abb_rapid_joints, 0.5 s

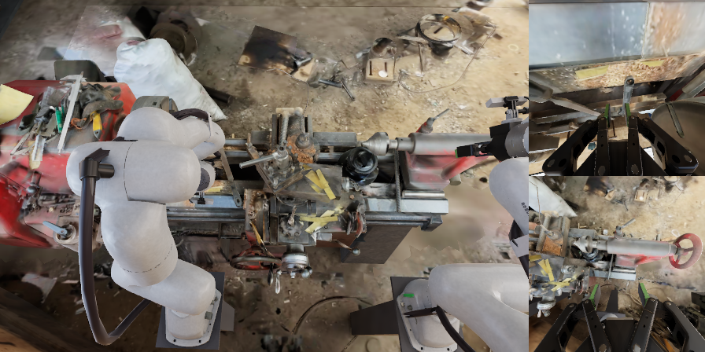R joints 1 -63 -6 -158 -3 121 -8, 342 -410 394, 44 3 -90, 12 -99 3, 78. L joints -19 11 20 -145 148 171 34, 453 386 49, 53 15 -84, -4 99 14, 32. Camera -117 126 1129, 45 3 -89, 3 -100 -2
T_ROB_R: MoveAbsJ [1.5,-63.1,-6.2,-158.5,-3.4,121.2,-8.4], vmax, fine, tool0;
T_ROB_R: g_MoveTo 77.7;
T_ROB_L: MoveAbsJ [-18.7,10.6,19.9,-145.3,147.7,170.6,33.8], vmax, fine, tool0;
T_ROB_L: g_MoveTo 32.0;

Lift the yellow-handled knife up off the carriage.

T_ROB_R: MoveAbsJ [8.4,-55.9,-5.5,-151.9,-2.1,112.8,-14.0], vmax, fine, tool0;
T_ROB_R: g_MoveTo 66.9;
T_ROB_L: MoveAbsJ [-19.8,-2.0,18.8,-154.3,148.5,177.9,23.3], vmax, fine, tool0;
T_ROB_L: g_MoveTo 31.3;
